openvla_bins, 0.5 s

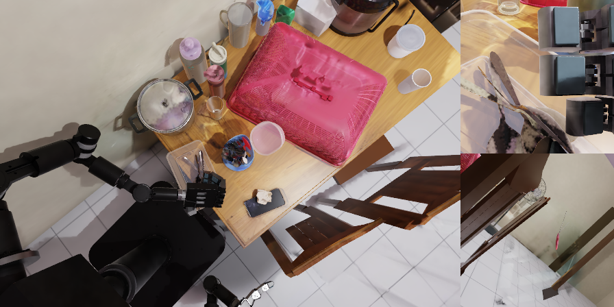R 184 530 1045, 65 -62 43, -71 -70 7, 114, tips -112 -40 144, -162 -174 130, -136 -195 131, -110 -215 123. L -100 137 1233, -16 -51 85, 88 -46 -11, 0, tips -112 75 123, -93 90 105, -56 89 99, -33 107 98. Camera 1286, 0 -12 -99

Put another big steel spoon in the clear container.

128 128 128 128 128 128 255 128 128 128 128 128 128 128 128 128 128 128 128 128 127 129 128 128 128 52 128 124 132 124 135 143 114 149 147 115 149 144
